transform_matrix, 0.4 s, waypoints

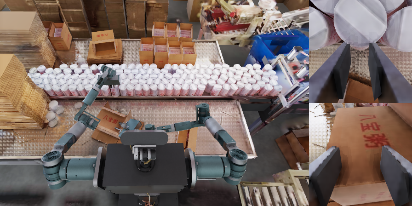R 364 202 165, 46 79 -41, 87 -50 0, 40. L 704 277 191, 25 -1 -97, 0 -100 1, 18. Camera -179 -14 1314, 54 -3 -84, -2 -100 2
right matrix: 0.202 0.867 0.455 0.364 0.355 -0.498 0.791 0.202 0.913 0.001 -0.408 0.165; gripper: 0.040
left matrix: 0.969 -0.003 0.248 0.704 -0.001 -1.000 -0.007 0.277 0.248 0.007 -0.969 0.191; gripper: 0.018

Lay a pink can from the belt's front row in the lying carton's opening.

right matrix: 0.229 0.861 0.454 0.364 0.363 -0.508 0.781 0.201 0.903 -0.014 -0.428 0.162
left matrix: 0.967 -0.006 0.257 0.704 -0.006 -1.000 0.000 0.277 0.257 -0.001 -0.967 0.191; gripper: 0.075
